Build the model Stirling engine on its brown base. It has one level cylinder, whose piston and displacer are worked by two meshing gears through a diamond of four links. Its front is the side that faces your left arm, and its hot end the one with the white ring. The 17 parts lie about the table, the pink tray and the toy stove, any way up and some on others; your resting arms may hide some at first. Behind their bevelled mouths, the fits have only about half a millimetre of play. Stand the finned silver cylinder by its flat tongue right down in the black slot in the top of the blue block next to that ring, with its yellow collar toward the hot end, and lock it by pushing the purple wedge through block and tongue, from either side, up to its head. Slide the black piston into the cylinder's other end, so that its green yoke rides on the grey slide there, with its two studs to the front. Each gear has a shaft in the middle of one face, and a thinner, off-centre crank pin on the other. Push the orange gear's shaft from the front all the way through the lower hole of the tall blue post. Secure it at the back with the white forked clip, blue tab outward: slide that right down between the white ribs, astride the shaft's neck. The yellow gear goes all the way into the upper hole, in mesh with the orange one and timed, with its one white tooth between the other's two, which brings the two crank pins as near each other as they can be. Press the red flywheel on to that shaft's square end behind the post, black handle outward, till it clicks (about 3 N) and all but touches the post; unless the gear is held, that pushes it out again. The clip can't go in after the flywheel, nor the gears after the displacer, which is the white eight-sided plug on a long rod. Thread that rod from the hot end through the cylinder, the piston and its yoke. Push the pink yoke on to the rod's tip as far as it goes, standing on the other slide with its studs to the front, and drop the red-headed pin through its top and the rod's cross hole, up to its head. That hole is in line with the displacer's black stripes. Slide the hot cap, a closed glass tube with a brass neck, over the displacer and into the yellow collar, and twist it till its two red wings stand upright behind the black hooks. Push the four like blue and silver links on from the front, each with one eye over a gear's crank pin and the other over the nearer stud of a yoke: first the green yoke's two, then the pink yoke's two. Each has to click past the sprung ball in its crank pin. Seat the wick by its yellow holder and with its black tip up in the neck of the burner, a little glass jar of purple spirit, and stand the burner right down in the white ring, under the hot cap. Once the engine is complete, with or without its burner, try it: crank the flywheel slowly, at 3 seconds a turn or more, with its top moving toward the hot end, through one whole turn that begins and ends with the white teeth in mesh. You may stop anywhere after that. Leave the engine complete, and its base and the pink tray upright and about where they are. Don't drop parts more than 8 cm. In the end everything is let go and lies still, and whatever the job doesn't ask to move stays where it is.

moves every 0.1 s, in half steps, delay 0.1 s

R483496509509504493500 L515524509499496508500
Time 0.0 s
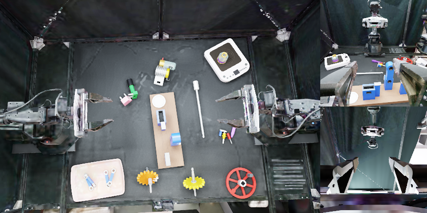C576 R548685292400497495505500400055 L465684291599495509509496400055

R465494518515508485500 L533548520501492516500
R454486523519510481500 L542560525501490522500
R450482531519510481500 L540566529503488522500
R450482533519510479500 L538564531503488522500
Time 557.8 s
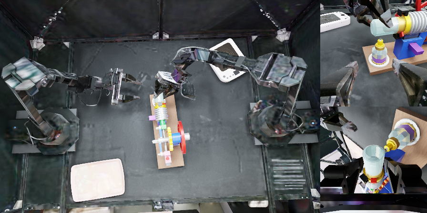C576 R500736315446559441569572509035 L482741325598519491491497400054

R498500496
R500500496
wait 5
R500500500501500492490
R500500502501500482490
R500500502504498474490
R498502502504498470490
R498504502504498468490
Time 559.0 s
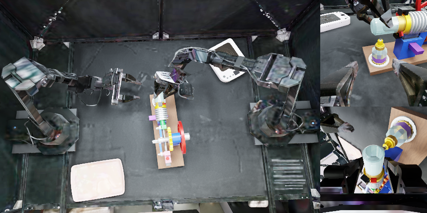C576 R501736315452566442577564509035 L482741325598519491491497400054

R498504504504498468490
R498504502506498466490
R498502504506500466490
R498502504506498468490
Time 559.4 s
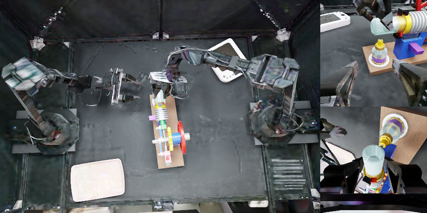C576 R501736315467576444588546511035 L482741325598519491491497400054

R498502504504498468490
R498502504504498468490
R498502504506500468490
R498504504506500466490
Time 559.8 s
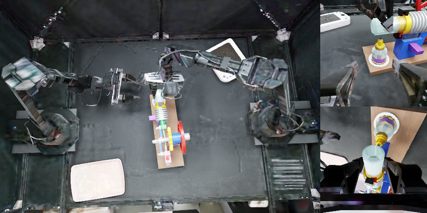C576 R501737315483582446595528512035 L482741325598519491491497400054

R498502504506500466490
R498502502506498466490
R498502504506498468490
R500502504503498480490
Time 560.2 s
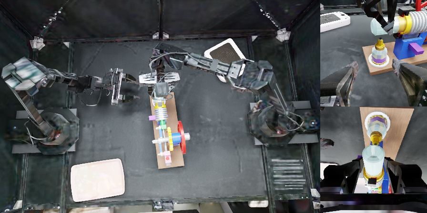C576 R501737315501586448599507512035 L482741325598519491491497400054

R498502504503500492490
R496502504
R496502504
R496502504
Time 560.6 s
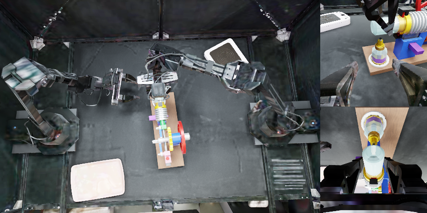C576 R502737315506586449599501513035 L482741325598519491491497400054

R496502504
R498502504
R498502504
hold
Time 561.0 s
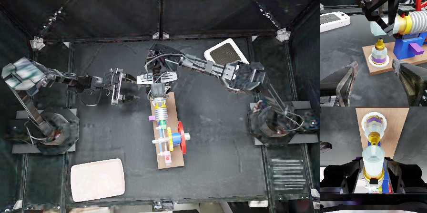C576 R501737315506586449599501513035 L482741325598519491491497400054

hold
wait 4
R500498502500500500518
R500500502500500500518
R500500502500500500515
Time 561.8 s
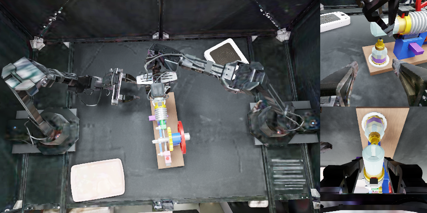C576 R501737315506586449599501513043 L482741325598519491491497400054

hold
hold
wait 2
R501480514
R500460524
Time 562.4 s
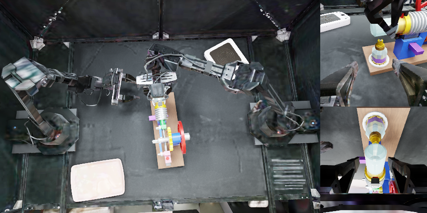C576 R501736315506586450599501513051 L482741325598519491491496400054

R500446536
R499444540
R500462530
R501482516
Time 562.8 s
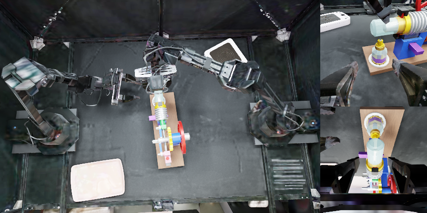C576 R500728320506586450599501514051 L482741325598519491491496400054

R500494506
hold
hold
hold
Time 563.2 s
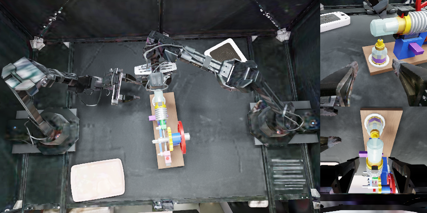C576 R500727320507586450599501514051 L482741325598519491491496400054

R502498504
hold
hold
hold
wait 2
